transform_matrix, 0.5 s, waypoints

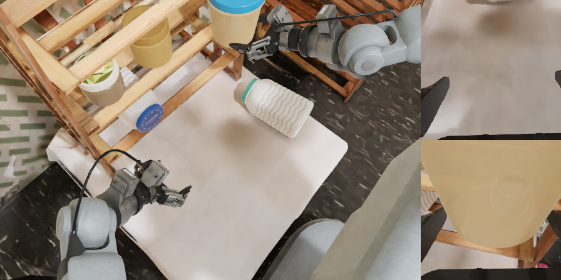R 507 -294 355, 91 10 -41, 11 -99 0, 99. L 435 47 189, 0 -71 -71, -100 1 0, 100. Camera 179 222 1057, 26 -32 -91, -77 -63 0
right matrix: 0.407 0.113 0.906 0.507 0.050 -0.994 0.101 -0.294 0.912 0.005 -0.410 0.355; gripper: 0.099
left matrix: -0.004 -1.000 -0.005 0.435 -0.707 0.006 -0.707 0.047 0.707 0.001 -0.707 0.189; gripper: 0.100

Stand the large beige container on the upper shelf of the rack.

right matrix: 0.399 0.112 0.910 0.557 0.050 -0.994 0.101 -0.289 0.916 0.005 -0.402 0.356; gripper: 0.058
